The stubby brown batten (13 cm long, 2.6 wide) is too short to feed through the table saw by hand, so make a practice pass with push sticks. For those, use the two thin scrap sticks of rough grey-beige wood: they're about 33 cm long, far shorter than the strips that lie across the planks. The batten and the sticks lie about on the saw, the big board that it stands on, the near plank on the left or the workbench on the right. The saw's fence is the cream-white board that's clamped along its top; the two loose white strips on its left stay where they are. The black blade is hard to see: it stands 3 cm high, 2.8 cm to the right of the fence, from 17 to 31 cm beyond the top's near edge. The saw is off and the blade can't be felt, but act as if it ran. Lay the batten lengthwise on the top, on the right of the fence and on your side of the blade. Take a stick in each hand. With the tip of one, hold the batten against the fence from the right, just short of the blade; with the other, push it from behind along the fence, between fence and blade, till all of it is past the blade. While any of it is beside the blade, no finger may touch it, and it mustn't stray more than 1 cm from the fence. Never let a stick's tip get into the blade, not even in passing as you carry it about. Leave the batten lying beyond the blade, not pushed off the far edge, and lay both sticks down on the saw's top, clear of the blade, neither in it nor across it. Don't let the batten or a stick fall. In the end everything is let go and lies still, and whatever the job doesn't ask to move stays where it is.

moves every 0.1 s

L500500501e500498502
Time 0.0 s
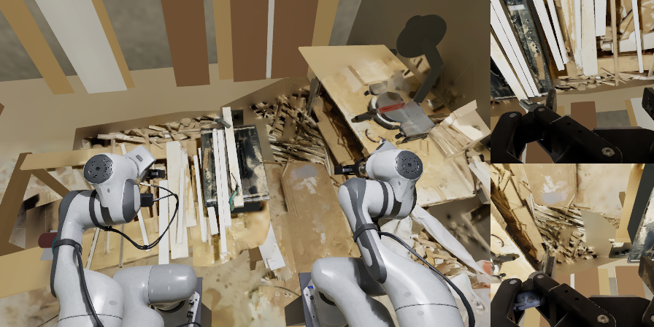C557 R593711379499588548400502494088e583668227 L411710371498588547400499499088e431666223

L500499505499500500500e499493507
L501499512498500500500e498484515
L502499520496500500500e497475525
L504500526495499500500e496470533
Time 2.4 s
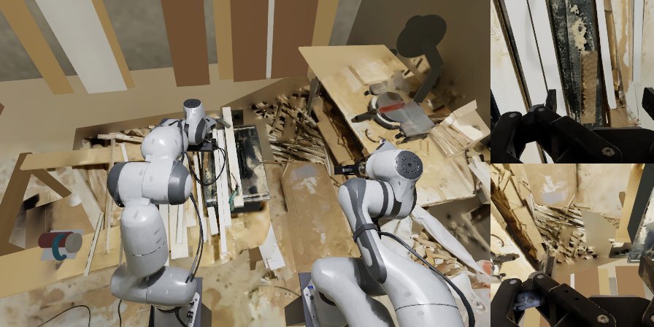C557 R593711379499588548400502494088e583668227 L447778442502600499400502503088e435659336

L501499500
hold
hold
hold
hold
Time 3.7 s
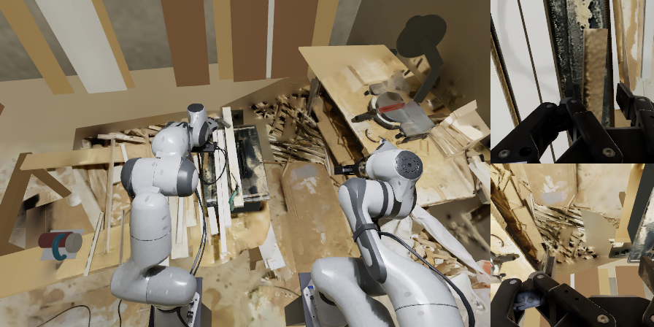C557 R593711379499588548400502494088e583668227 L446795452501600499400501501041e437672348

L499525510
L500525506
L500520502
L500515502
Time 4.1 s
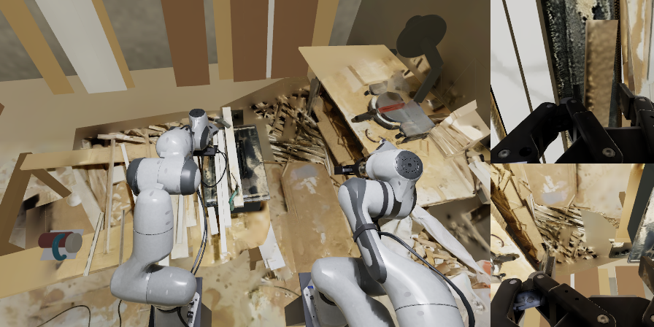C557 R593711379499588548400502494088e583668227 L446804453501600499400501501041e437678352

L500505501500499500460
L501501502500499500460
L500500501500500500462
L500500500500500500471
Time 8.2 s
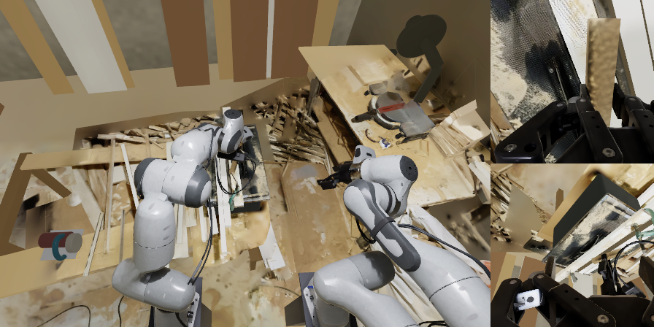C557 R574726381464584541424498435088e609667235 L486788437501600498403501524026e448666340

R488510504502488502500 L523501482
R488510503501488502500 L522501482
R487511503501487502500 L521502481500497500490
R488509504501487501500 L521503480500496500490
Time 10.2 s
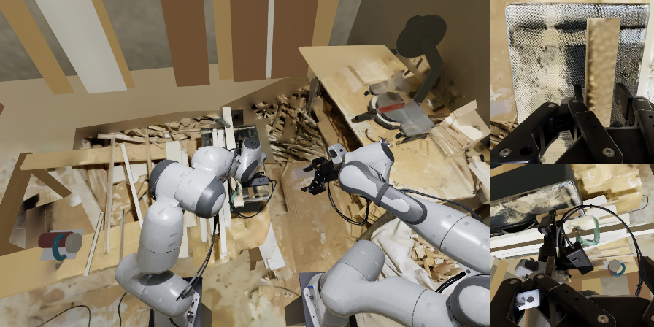C557 R555741384439578513480500402088e631661265 L505805413501600500401501487039e459665335

hold
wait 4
L500487500
L500474500
L502463499500500500540
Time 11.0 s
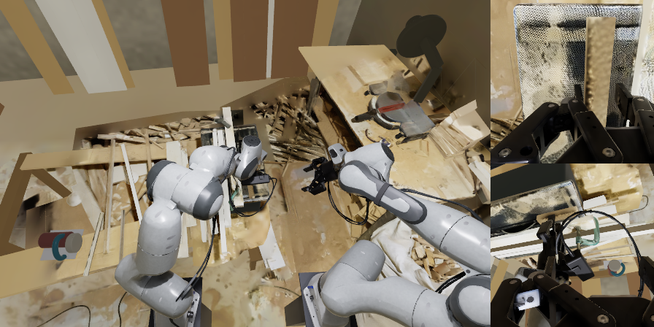C557 R555741384439578513480500402088e631661265 L505798413501600500401501487040e457663333

L504463499499500500540
L505467499499500500540
L505466500499500500538
L506464500500500500530
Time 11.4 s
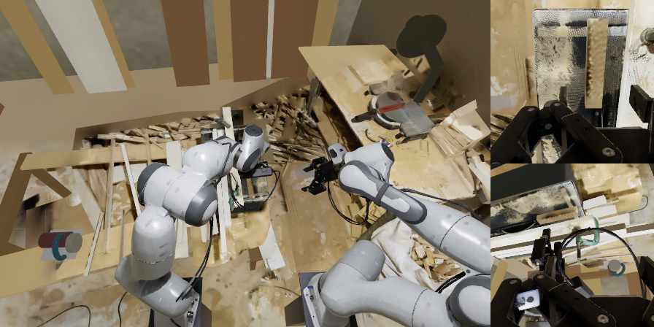C557 R555741384439578513480500402088e631661265 L507783413502600500401502487070e455657327

L506464500500500500522
L504480500500500501513
L503482500499500501505
L503481501
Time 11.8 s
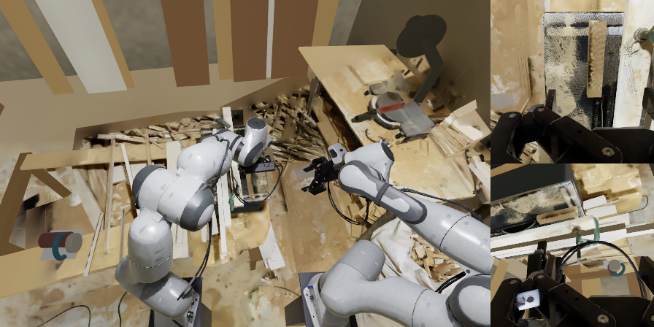C557 R555741384439578513480500402088e631661265 L509773413501600500401501488088e453654323

L504474501
L502478500
L502488500
L502491501
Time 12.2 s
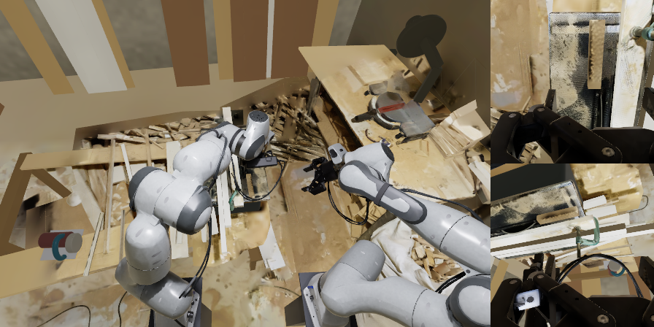C557 R555741384439578513480500402088e631661265 L510765414501600500401501488088e452652321

L502490500
L502490499
L501493500
L501494500
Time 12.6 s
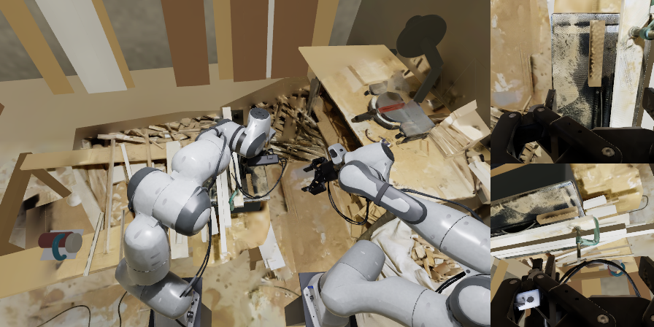C557 R555741384439578513480500402088e631661265 L511762413501600500401501488088e452652320

L501493500
L501493500
L501496500
hold
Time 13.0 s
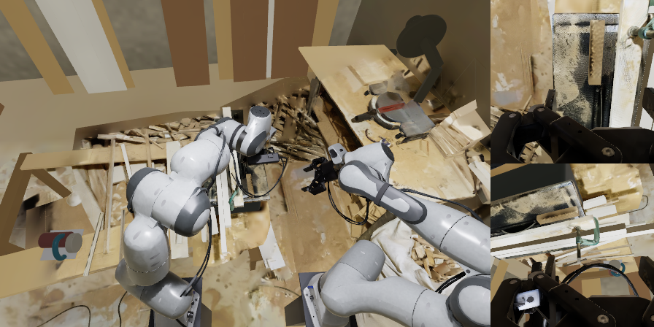C557 R555741384439578513480500402088e631661265 L511760413501600500401501488088e451651319

hold
hold
hold
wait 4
L495502503e499500501
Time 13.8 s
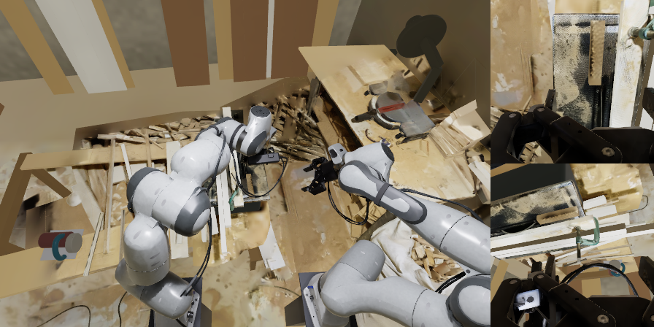C557 R555741384439578513480500402088e631661265 L511760414501600499401501487088e451652320

L483507510e496501504
L465516520e492502509
L445525528e488504514
L429532532e483505517
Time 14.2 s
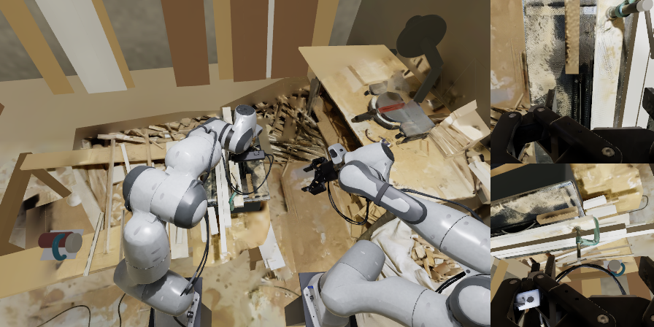C557 R555741384439578513480500402088e631661265 L494767422501600499401501487088e447653324

L414536531501499500500e478506518
L400540527e473507519
L387544519e468508519
L378546509e463509518
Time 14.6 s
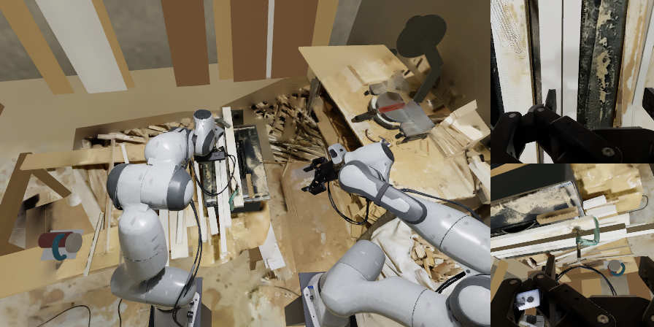C557 R555741384439578513480500402088e631661265 L449785431500600499401500486088e435656332

L372548496e458510516
L371548481e454511512
L373548466501500500500e451512508
L378546452e449512503
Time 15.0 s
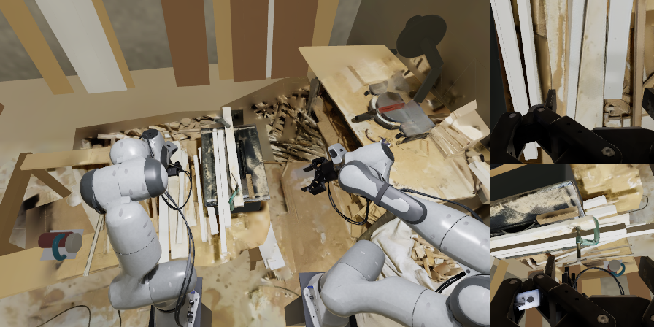C557 R555741384439578513480500402088e631661265 L395805419501600499401500485088e415661336

L387544440e448512497
L398542429500500500500e448513492
L411538422e450512486
L426534420e453512482
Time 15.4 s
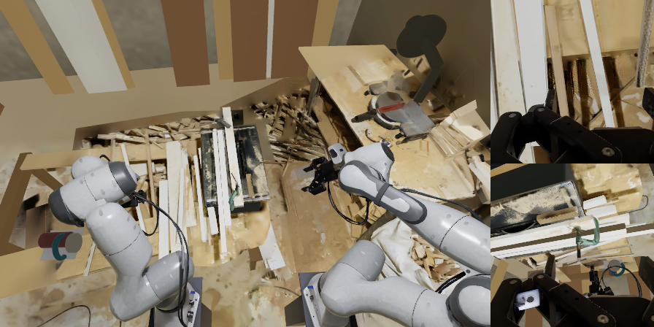C557 R555741384439578513480500402088e631661265 L354822388501600498401501484088e394667332

L440530420e458511479
L453527422e462511477
L465523429501500500500e468510477
L476518440e474508479
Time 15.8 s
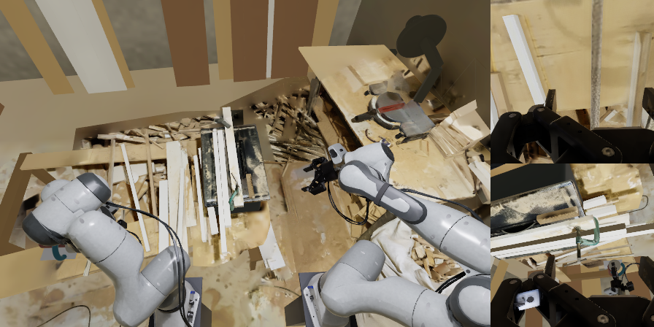C557 R555741384439578513480500402088e631661265 L336833356501600499401501484088e379671323

L484514452e480506482
L490509466e487505487
L495505481e493502492
L499501493e498500498
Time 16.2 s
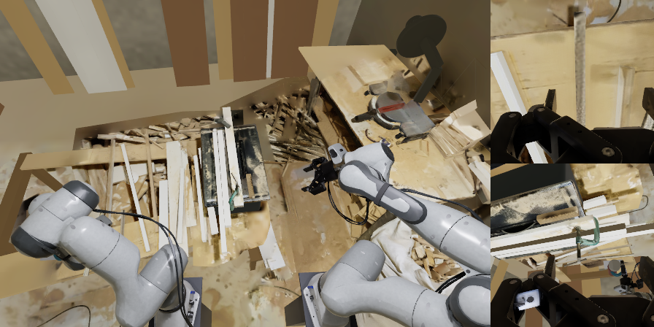C557 R555741384439578513480500402088e631661265 L332836344501600500401501484088e374673317

hold
hold
hold
hold
L501509500500499500460
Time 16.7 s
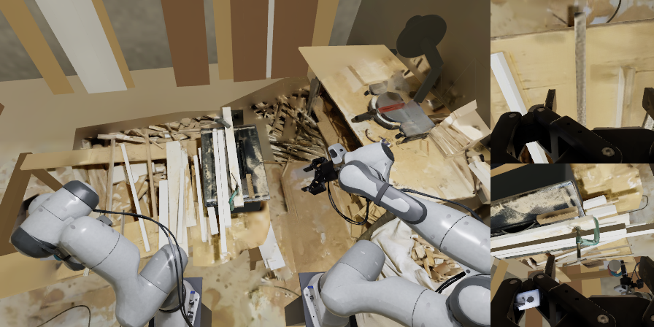C557 R555741384439578513480500402088e631661265 L333837344501600500401501484087e373674317

L503519501500499500460
L504527502500499500460
L503528502500498500468
L502525501500498500477
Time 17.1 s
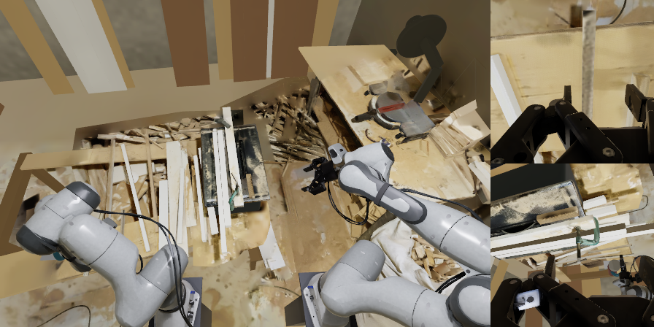C557 R555741384439578513480500402088e631661265 L335847344502600500402502482054e370681321

L502525501500499500486
L502527501500499501495
L502527502
L500525502
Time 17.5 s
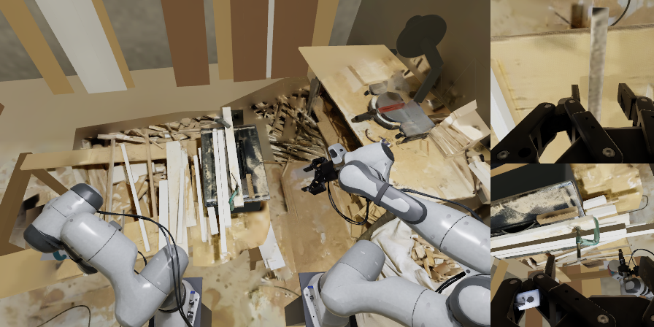C557 R555741384439578513480500402088e631661265 L336857345501600500402501481044e366691325

L499523501
L497517500
L499513500
L499506500500500500460
